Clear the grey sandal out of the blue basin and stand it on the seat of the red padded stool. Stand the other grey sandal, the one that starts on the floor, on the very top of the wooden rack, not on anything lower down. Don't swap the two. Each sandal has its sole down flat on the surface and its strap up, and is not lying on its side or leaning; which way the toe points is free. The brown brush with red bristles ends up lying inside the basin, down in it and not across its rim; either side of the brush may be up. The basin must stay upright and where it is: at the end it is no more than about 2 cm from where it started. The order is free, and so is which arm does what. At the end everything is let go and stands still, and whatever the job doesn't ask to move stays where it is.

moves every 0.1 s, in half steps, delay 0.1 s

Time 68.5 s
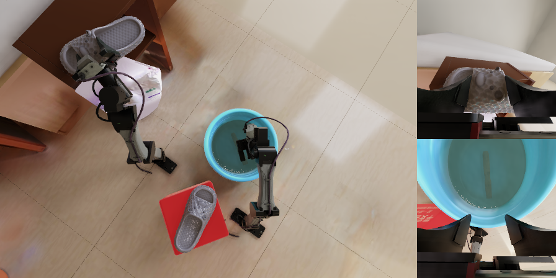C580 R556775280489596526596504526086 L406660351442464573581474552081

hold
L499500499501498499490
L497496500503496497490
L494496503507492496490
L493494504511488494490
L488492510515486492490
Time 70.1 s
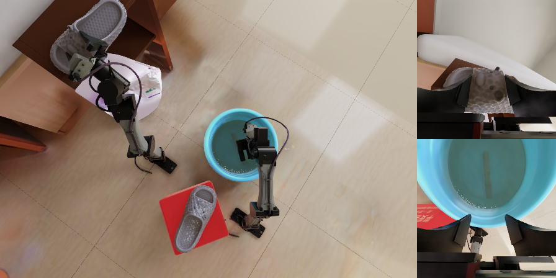C580 R556775280489596526596504526086 L396656352426460554567458561079

L482470543512508519490
L483468553515510522490
L485466560516512524490
L482472560515512522490
L481480561513512518490
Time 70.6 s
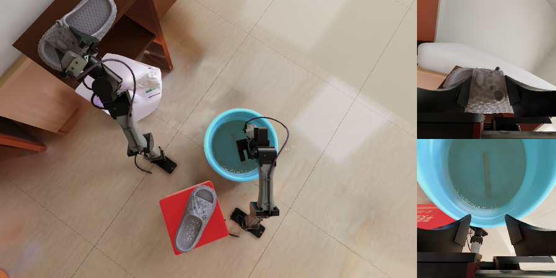C580 R556775280489596526596504526086 L391653354428452550569460560079

L481490561509510514490
L484492559507512512490
L488498551506512508490
L489502544503510506490
L493506537501510501490
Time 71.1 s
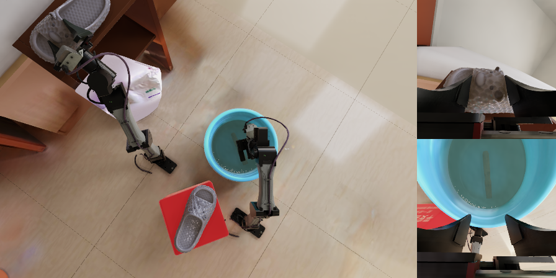C580 R556775280489596526596504526086 L386652359431447550572461558079

L495510534500508500490
L497510533499508501490
L500510533496508502490
L498510534496508502490
L498510531496508502490
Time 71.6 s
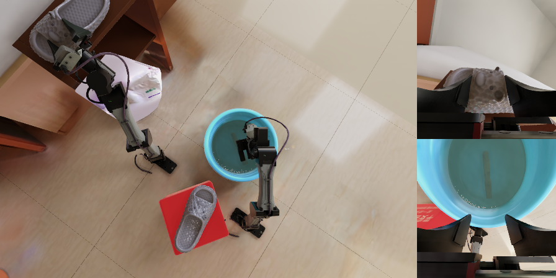C580 R556775280489596526596504526086 L386652359431448550572460557079

L498510531497508503490
L498510531497506503490
L498510531497506503490
L499510527
L497508524
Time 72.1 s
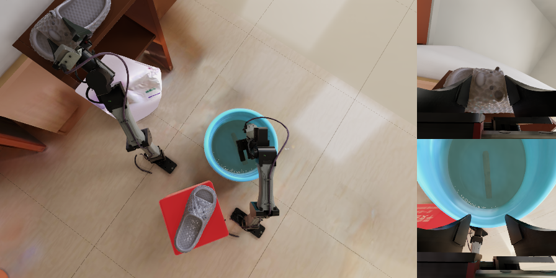C580 R556775280489596526596504526086 L386652361433447552573461555079

L496508519
L496510513
L496510507
L496508504
L497508503
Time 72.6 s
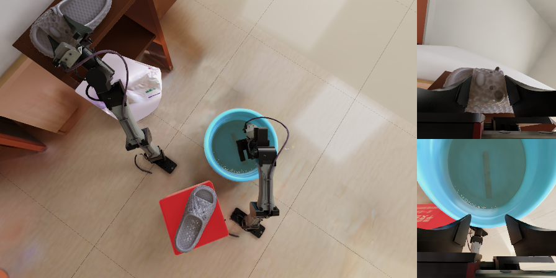C580 R556775280489596526596504526086 L386652363434446552574461554079

L497506500
L497506500
L499506501
L497506500
L497506500
L499504499
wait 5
L499504499499498499509
L499504499
L496504502
L493506504
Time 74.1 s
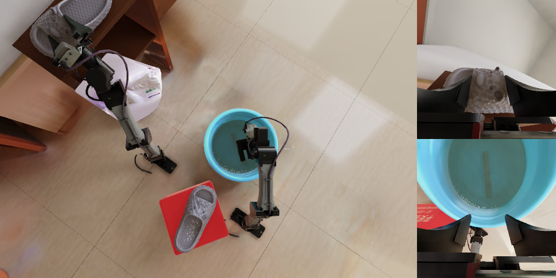C580 R556775280489596526596504526086 L386652363434446552574461554080

L490506507
L485506510
L482508513
L479508516
L482508516496498502514
L486508515496500502506
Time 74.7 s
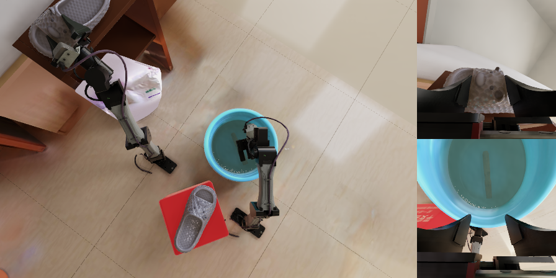C580 R556775280489596526596504526086 L384652363433446551574459554081

L491508513
L496504507
L497502506
L497502506
L497502506
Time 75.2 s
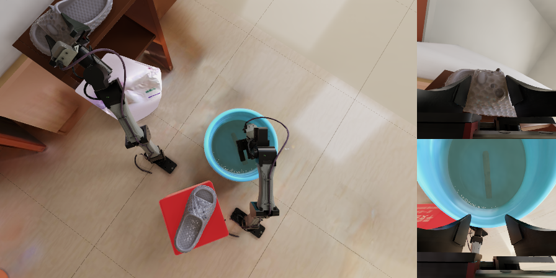C580 R556775280489596526596504526086 L383653365433447551573459554087

L497502506
L499502504
L497502503
L497502503
hold
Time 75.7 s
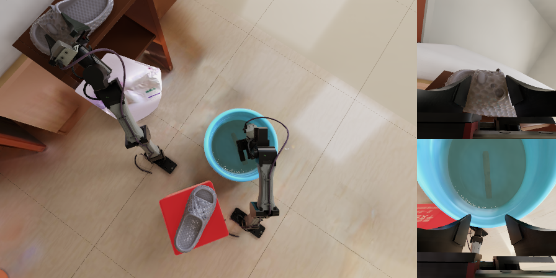C580 R556775280489596526596504526086 L383653365433447552574460554087

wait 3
L499502501
L499504501
L497504503
hold
hold
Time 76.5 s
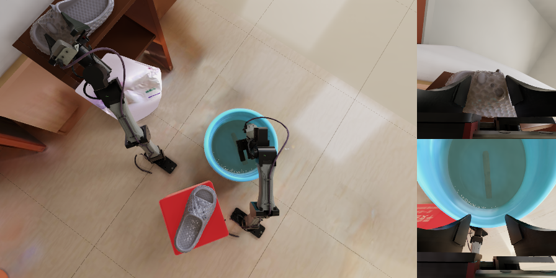C580 R556775280489596526596504526086 L383653365434446552574461554087

hold
L500500497501500499500
L501498496
L501494493503498500500
L503492491
L502490489504498501500
L502486486506498503500
L504478479509496505500
L505468472512494508500
L506458462516494509500
L508452456517492511500
